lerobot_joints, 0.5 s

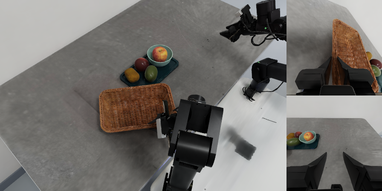R joints -24 28 31 -37 -20 -12, 229 -349 178, 82 -3 -58, -3 -100 1, 48. L joints -66 89 37 -36 -52 -127, 214 164 52, 72 31 -62, 66 -57 49, 14. Camera -29 486 814, 38 -44 -81, -75 -66 0
{"right_j1.pos": -24.2, "right_j2.pos": 28.3, "right_j3.pos": 30.8, "right_j4.pos": -36.6, "right_j5.pos": -20.2, "right_j6.pos": -12.0, "right_grip.pos": 56, "left_j1.pos": -66.0, "left_j2.pos": 88.7, "left_j3.pos": 36.7, "left_j4.pos": -36.2, "left_j5.pos": -52.0, "left_j6.pos": -127.4, "left_grip.pos": 16}

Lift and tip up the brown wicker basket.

{"right_j1.pos": -24.2, "right_j2.pos": 28.3, "right_j3.pos": 30.8, "right_j4.pos": -36.6, "right_j5.pos": -20.2, "right_j6.pos": -12.0, "right_grip.pos": 56, "left_j1.pos": -50.9, "left_j2.pos": 65.7, "left_j3.pos": 35.7, "left_j4.pos": -43.2, "left_j5.pos": -44.4, "left_j6.pos": -87.0, "left_grip.pos": 0}
